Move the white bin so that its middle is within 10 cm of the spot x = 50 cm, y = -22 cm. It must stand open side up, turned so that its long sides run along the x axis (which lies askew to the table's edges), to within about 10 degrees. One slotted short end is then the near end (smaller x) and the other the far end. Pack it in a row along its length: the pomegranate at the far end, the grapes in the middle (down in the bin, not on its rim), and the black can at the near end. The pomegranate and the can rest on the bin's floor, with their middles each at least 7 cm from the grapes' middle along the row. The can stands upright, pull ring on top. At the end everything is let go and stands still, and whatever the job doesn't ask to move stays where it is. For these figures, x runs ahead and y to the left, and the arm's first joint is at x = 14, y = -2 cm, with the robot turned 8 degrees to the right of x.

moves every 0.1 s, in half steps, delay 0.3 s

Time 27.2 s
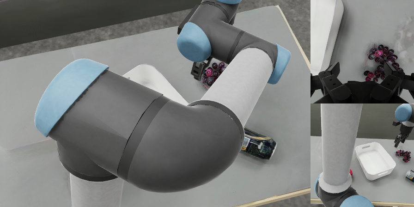C561 R534727408498600497551504586085

R538506528500486498500
R536506526500486498500
R533506523500488500500
R531506521502488500500
R527506519502490500500
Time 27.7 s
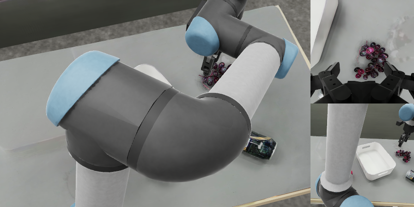C561 R540727413499600498544502590085

R526506516502490500500
R520506513500492500500
R518508513500492498500
R516508513500494498500
R517508511500494498500
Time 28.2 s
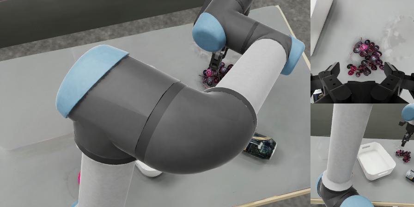C561 R544727416499600499538501592085

R515508510
R515508508500494500500
R513508508
R513508508
R511508508500496500500
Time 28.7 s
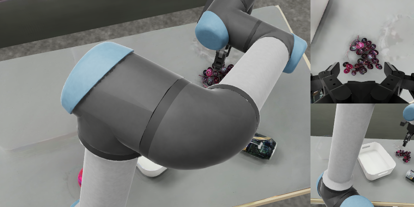C561 R546727417500600499536501593085

R511508506
R509508506500496500500
R509508506
R509506506
R509506506500496500500
